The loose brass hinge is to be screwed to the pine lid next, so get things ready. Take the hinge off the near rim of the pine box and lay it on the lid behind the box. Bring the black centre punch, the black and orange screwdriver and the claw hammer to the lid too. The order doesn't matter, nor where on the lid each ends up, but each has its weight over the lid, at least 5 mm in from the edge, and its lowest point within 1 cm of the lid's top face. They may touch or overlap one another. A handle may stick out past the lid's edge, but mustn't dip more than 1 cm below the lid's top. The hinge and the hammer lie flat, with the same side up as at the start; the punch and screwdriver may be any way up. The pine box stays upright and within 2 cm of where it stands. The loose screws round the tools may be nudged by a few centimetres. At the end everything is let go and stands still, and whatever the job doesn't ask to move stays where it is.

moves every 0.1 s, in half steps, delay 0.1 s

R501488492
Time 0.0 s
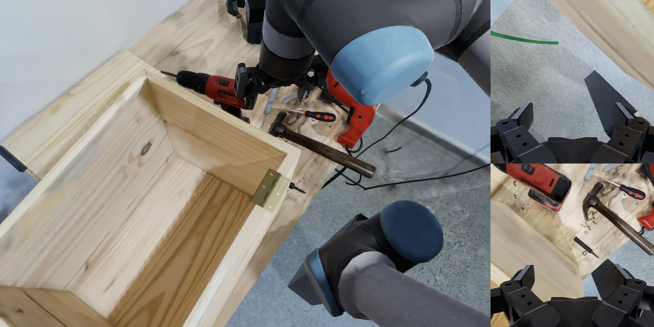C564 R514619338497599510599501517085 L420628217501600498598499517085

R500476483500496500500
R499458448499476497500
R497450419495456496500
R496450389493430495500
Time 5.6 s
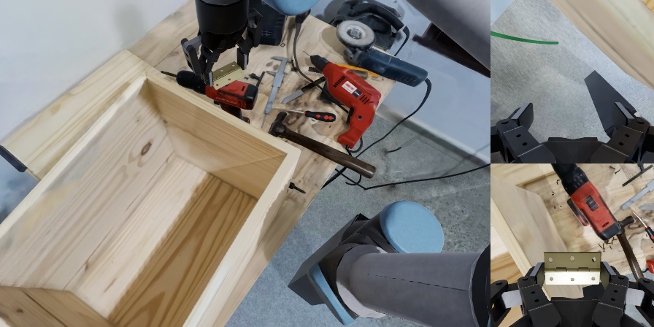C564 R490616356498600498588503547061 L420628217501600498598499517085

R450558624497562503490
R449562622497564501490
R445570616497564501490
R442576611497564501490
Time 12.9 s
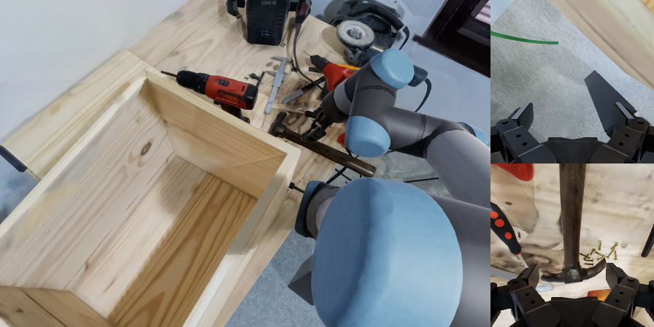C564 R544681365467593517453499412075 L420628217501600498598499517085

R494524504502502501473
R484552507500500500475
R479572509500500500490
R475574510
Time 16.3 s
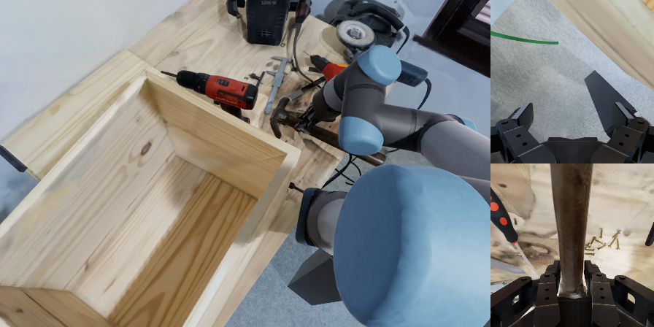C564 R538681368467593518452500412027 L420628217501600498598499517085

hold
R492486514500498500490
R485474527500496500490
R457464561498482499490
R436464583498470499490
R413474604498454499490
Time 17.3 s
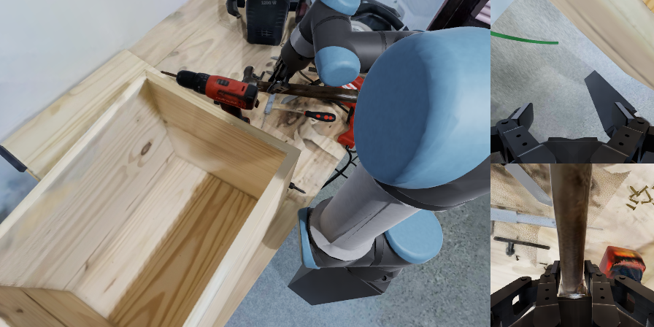C564 R515673397463593502496501400027 L420628217501600498598499517085

R372510564498428499490
R361514532497428501490
R357514509499430502490
R356518479498434499490
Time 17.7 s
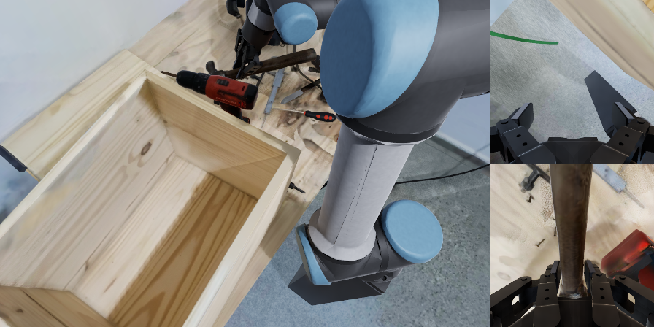C564 R490674405466593485541500409027 L420628217501600498598499517085

R360520463498438499490
R364528446498446499490
R369534441500452500490
R384548438500470500490
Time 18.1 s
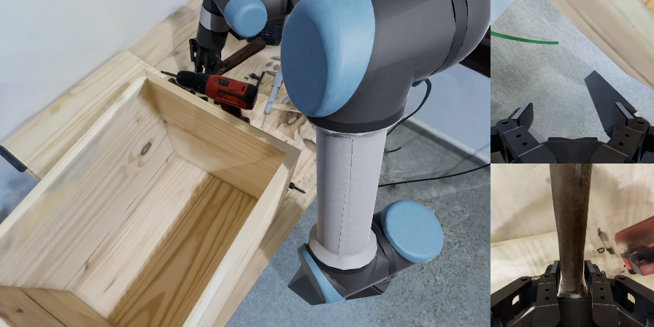C564 R468677399472593475568500426027 L420628217501600498598499517085

R400558442498486499490
R433562457
R456562470
R482548485
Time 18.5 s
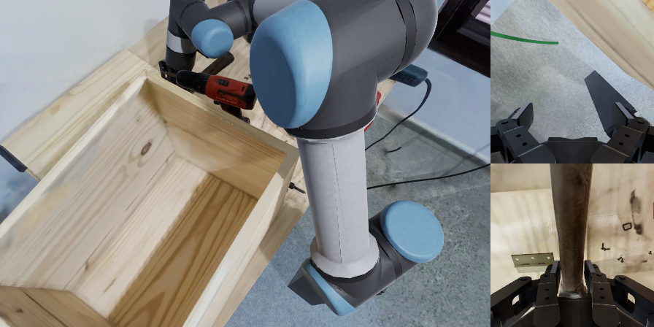C564 R451688390475593472574500433027 L420628217501600498598499517085

R492540486
R499522491
R501514492
R500506494
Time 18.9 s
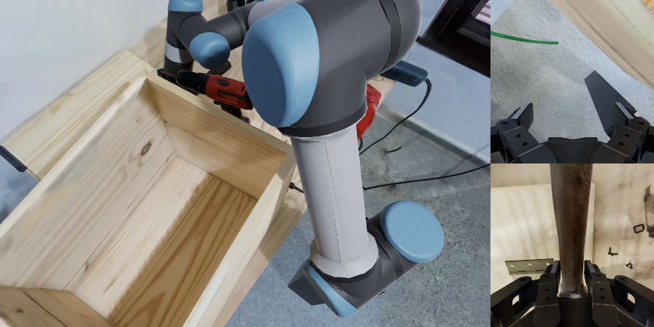C564 R449692389475593472574500433027 L420628217501600498598499517085

R500506494
R500506494
R501506496
R501504496
R501504498
hold
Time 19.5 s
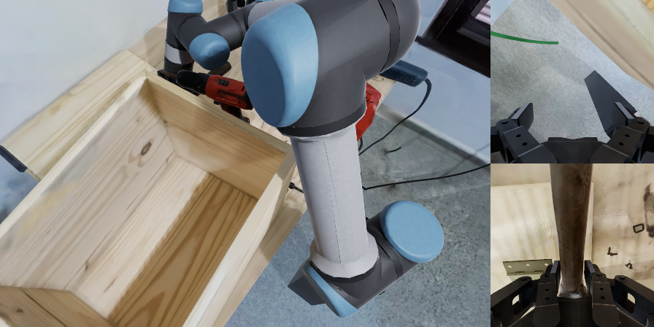C564 R449692388475593472574500433027 L420628217501600498598499517085

hold
hold
hold
R500498500500500500521
R500498500500500500521
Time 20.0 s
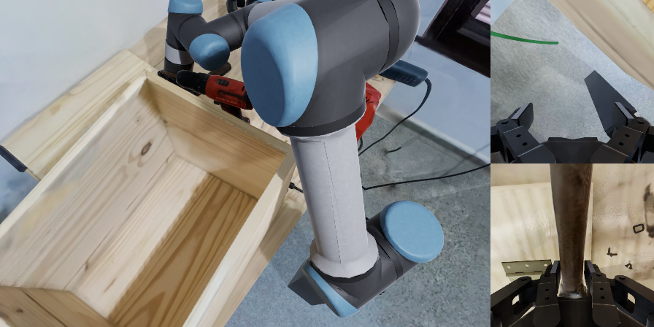C564 R449693388475593471574499433027 L420628217501600498598499517085

R500498500502500501521
R500498500502500501513
R507482505
R511466511
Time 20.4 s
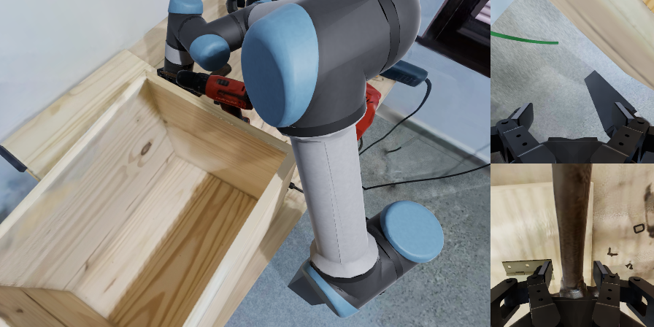C564 R450692388475593472574500433048 L420628217501600498598499517085

R552446533500504496500
R586440550500512494500
R627458560499530487500
R640484554499546480500
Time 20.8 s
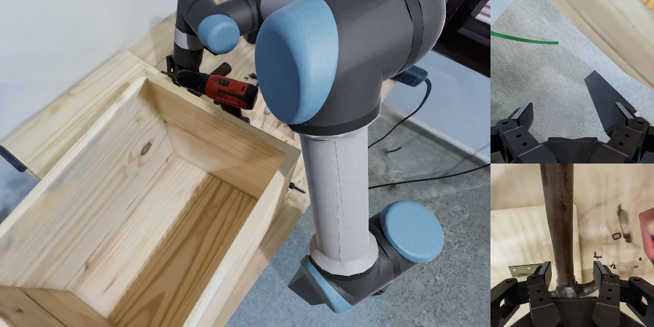C564 R462683395476593473569497428048 L420628217501600498598499517085

R655506536496560473500
R657512522495568468500
R656512496494576466500
R654510478495580464500
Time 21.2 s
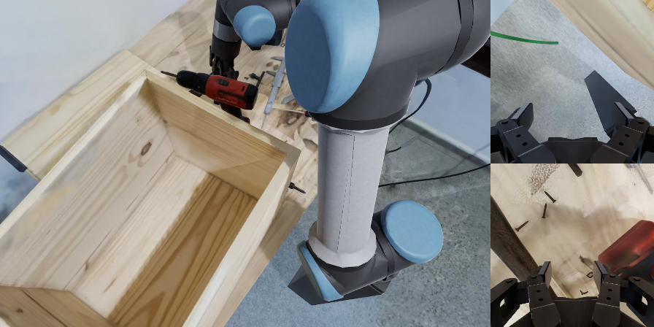C564 R487684400483596477539485409048 L420628217501600498598499517085

R648504450495582462500
R643502435494584459500
R628494412494584461500
R620492400495584462500
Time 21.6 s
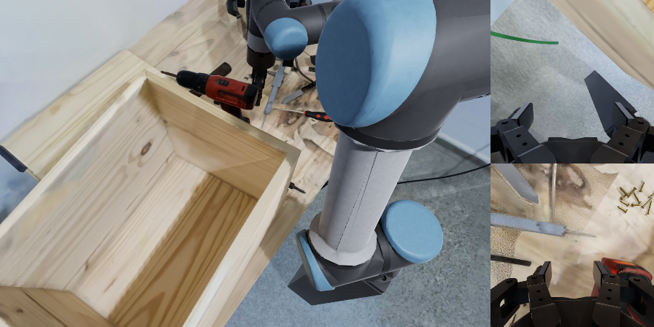C564 R516685389498598479476479405048 L420628217501600498598499517085

R592484379495578464500
R573482367495574464500
R522478360494566470500
R486478359497560473500
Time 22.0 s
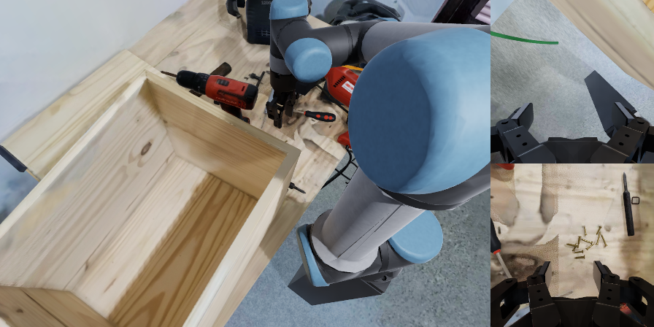C564 R528682368507596475436485425048 L420628217501600498598499517085

R458488381496542481500
R457498400499528487500
R470508433498512493500
R483510449500506496500
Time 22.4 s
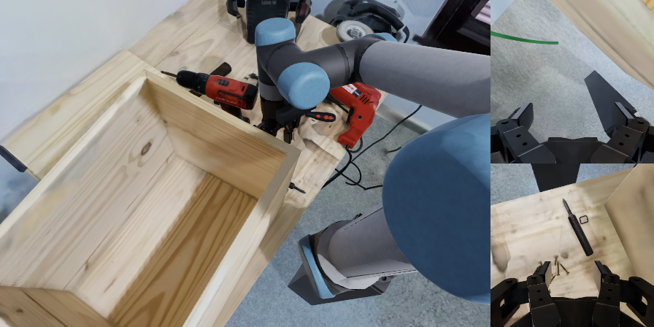C564 R521680346511595471417493445048 L420628217501600498598499517085

R496508477
R498504489
hold
hold
